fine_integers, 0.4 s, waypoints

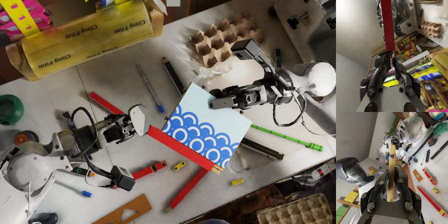R 399 -186 314, 9 98 16, 46 11 -88, 13. L 426 -40 333, 6 -99 -10, 51 12 -85, 0. Camera 200 2 1063, 28 -12 -95, -39 -92 0
39860,-18562,31381,-13955,-2692,-4640,1297,42617,-4014,33256,4940,20137,-17892,0

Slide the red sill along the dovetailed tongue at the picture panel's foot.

39842,-18553,31362,-13957,-2704,-4626,0,42004,-4561,32871,4954,20161,-17876,0
